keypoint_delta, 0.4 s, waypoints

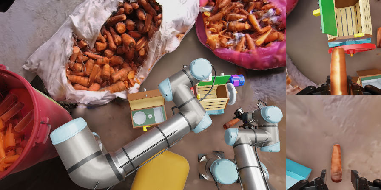R 557 1147 125, 0 100 0, 48 0 -88, 50. L 207 957 300, 0 99 15, -2 15 -99, 32. Camera 1256, 1 97 24, 100 -1 0

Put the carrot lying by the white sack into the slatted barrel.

R500502500502500495498500502 L656516461502494540498502477
